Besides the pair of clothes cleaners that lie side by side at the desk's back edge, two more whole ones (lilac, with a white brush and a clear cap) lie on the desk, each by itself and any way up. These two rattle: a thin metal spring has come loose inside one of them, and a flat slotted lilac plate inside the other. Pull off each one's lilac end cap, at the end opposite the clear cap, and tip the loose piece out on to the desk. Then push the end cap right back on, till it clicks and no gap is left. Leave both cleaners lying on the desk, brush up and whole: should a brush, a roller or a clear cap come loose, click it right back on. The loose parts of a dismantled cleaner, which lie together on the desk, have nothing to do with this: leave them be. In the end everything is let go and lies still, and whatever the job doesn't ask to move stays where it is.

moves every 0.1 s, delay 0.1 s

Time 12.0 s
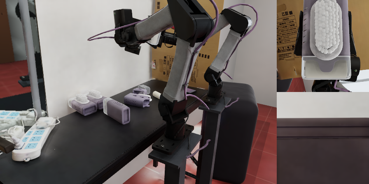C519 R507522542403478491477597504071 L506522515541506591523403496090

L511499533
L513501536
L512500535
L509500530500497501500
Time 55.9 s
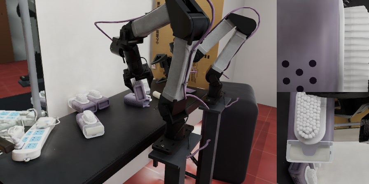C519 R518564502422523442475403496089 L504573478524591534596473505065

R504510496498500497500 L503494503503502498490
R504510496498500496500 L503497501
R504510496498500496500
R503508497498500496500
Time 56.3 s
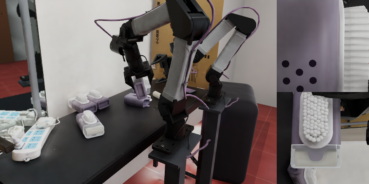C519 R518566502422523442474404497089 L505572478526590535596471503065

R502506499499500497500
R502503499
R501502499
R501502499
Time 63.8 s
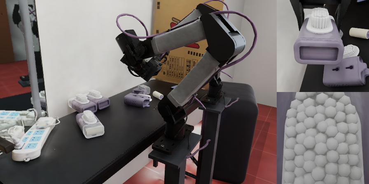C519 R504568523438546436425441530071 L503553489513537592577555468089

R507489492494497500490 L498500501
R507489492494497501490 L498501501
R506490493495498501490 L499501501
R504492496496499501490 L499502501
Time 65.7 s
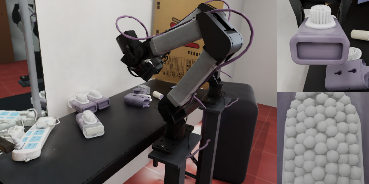C519 R506565521439541432425442532071 L504555493515536592575556465089

L499502529501497504500
L496502524501496503500
L494499519502496503500
L496500517501497503500
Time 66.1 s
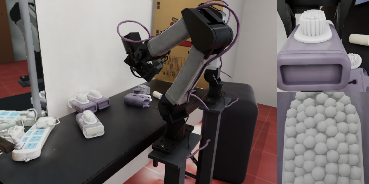C519 R506565521439541432425443532071 L507558501516538591574556463089

L495498512502497502500
L494495508502497502500
L494493505502497502500
L495494504502497502500
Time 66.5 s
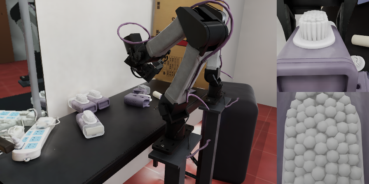C519 R506565521439541432425443532071 L507558503516537591574557464089

L495495503502497502500
L496495503502498502500
L496496502
L497497502
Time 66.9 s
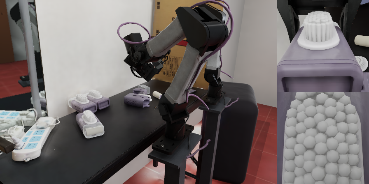C519 R506565521439541432425443532071 L506557504514536592574558466089

L498498501
L499498501
hold
hold
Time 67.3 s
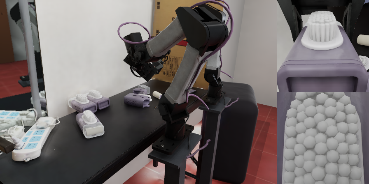C519 R506566521440542432425443532071 L505557504513536592574559467089

hold
L500499500500500500463
L500499500500500500463
L500499500500500500480
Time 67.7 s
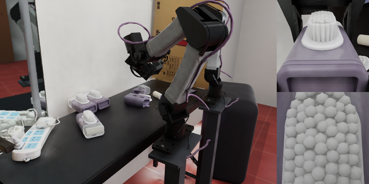C519 R506566521440542432425443532071 L505557504513536592574559467069

L500499500500500500484
L500499500500500500484
L500499500500500500484
L500499498498499500490
L501500496497498500490
L501497493496498500490
L502495489497498500490
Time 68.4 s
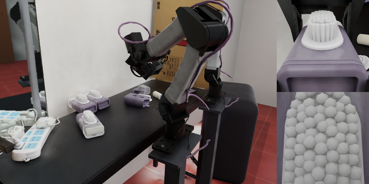C519 R506566521440541432424443532071 L506557504512537592574558467069

L502493485
R499501502 L502492483498501500490
R499502505503502500490 L501493481
R499504508504503500490 L500493480
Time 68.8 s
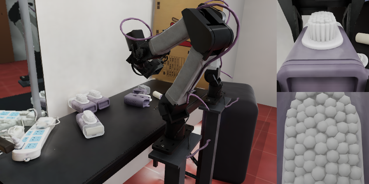C519 R507564519441539429424443532071 L506555501511539591574558466069

R499504508504503499490 L502494478499503500490
L508494480500506499490
R501497492498497501490 L509493476501508498490
R501496492497497501490 L508492474502508498490
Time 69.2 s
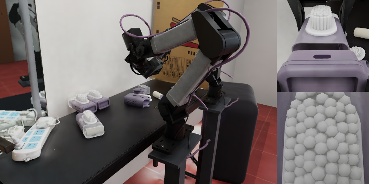C519 R506567523438544435425443533071 L504554493510539591575557467069

R501496492497497501490 L507490475502508498490
R501496493497498501490 L510491481502508498490
R501496494497498501490 L509492485502507499490
R501497496 L506494488502505499490
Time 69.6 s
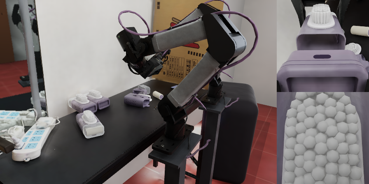C519 R506566522439543434425443532071 L504552488513539591574557466069

R501498497 L503493490502504500490
R501499498 L502492491503503500490
L502491492503503500490
L501492492503502500490
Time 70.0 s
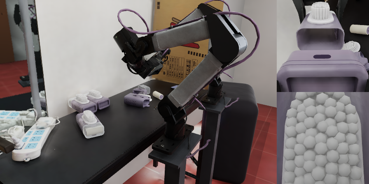C519 R506565522439541432425442532071 L502551486512538592574558467069

L501492493503502500490
L503492495502503500490
L505493497502503500490
L506494498502503499490
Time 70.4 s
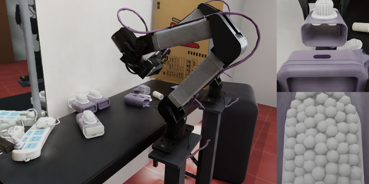C519 R506566521439541432425443533071 L501550484510538592574559468069

L506496498502503499490
L506496498502503499490
L506496498502503499490
L505496498502503499490
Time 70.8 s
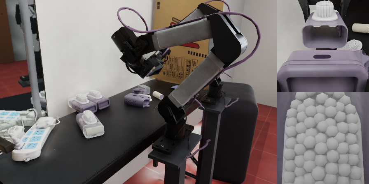C519 R506566521439541432425443533071 L502549484512537592574559467069

L503497499
L502498500
hold
hold
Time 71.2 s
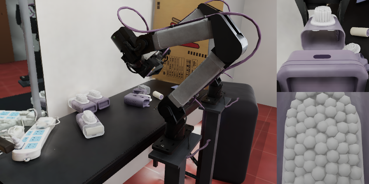C519 R506566521439541432425443533071 L503549484514535592574559467069

hold
R497502499502501498490 L492500496498495498490
R493505498503502495490 L484500492496491496490
R487509492506503491490 L467497483495482493490
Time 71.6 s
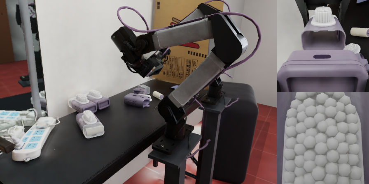C519 R506566520440542432424444533071 L501548483512536593575558468069

R481512488508504489490 L453497475493474490490
R475513485510504488490 L444497465492468487490
R471513486511504488490 L442498459492465485490
R469514488511504487490 L445498453493464484490
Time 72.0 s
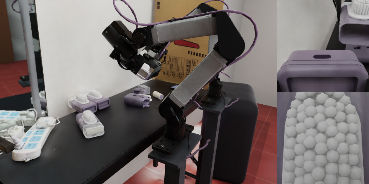C519 R502569512447552433417452528071 L484543474487539591585552490069

R470515488511505487490 L450499449494464484490
R472515487512505487490 L455499443495464484490
R474516486512504486490 L459499440496464484490
R473517486512504486490 L465500439497466484490
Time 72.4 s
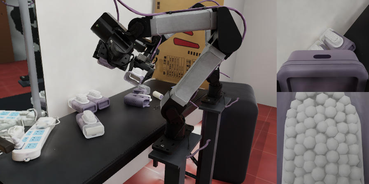C519 R494573504455564437411461524071 L468539456460544580588542522069

R472519486512504486490 L470500440498468485490
R472530484512504485490 L479501452498474488490
R472538483513504485490 L485503463498481491490
R474546484516504484490 L493505480498489494490
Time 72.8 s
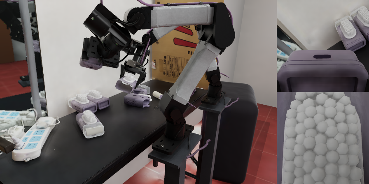C519 R485582494467576444405474519071 L460536440443549566582535546069

R477549486518504484490 L495507489499493495490
R483536494523504486490 L497507493499495496490
R489523501526504489490 L497507494499496496490
R495508508529503492490 L497507495499496497490
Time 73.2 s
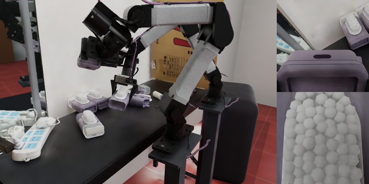C519 R480592487479588458403484515071 L460536439442550565582533547069

R498500512531503493490 L497507495499496497490
R500498514532503493490 L498506495499497498490
R502499515533503492490 L498505497
R505500516534502491490 L499504498
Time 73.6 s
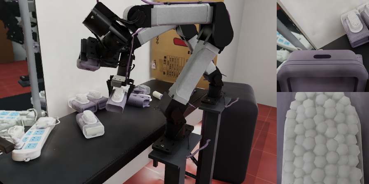C519 R478589486481596478402483512071 L459537438441551563581532549069

R505499516534502491490 L499503499
R504498515532502492490 L500502500
R503497514531501493490
R501498512524501496490
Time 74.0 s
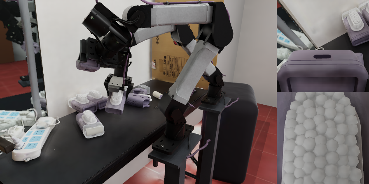C519 R477587483487599505401486507071 L459538438441552562581532550069

R498500510518501498490
R500501513513501498490
R499501514510501499490
R499502514509501499490
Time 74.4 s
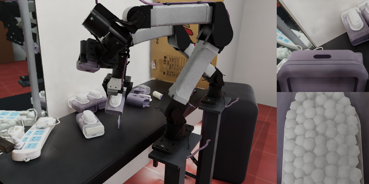C519 R477587483488599512401487506071 L459538438441552562581532550069

R499502512508500499490
R498502511507500500490
R498502511507500500490
R499502509506500500490
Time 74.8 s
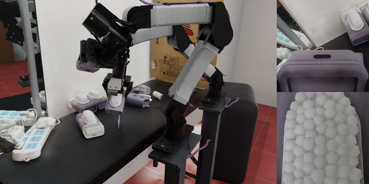C519 R477587485489598515401487506071 L459538438441552562581532550069

R499501507504500500490
R499500504
R499499502
hold
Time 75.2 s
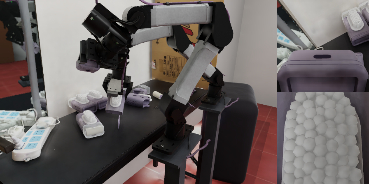C519 R477587486489598518401487506071 L459538438441552562581532550069

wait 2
R501496502499499499490
R503492504
R502482506497498500490
R500473507495498501490
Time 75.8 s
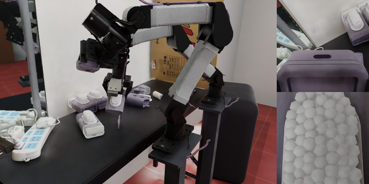C519 R477587487490598519401489505071 L459538438441552562581532550069

R496467507486497507490
R492462504477496513490
R498464503467495517490
R496464499459494522490
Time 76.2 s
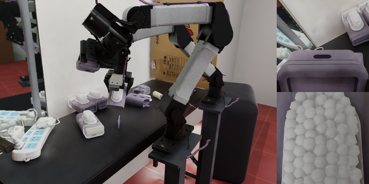C519 R479582491487599506401487507071 L459538438441552562581532550069

R498469497455493524490
R497472495453492525490
R498475496455492525490 L500500503499501500490
R500475497457492525490 L501501505498502501490
